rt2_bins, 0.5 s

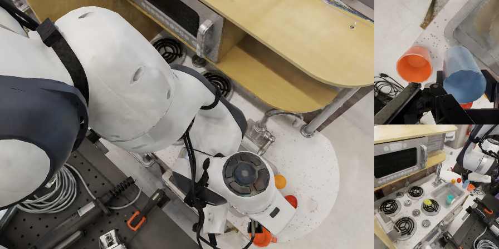R 516 -293 164, 14 -17 -98, 71 70 -2, 48. Camera 332 -240 960, 26 26 -93, 70 -71 0

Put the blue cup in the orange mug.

0 112 101 133 127 128 104 233
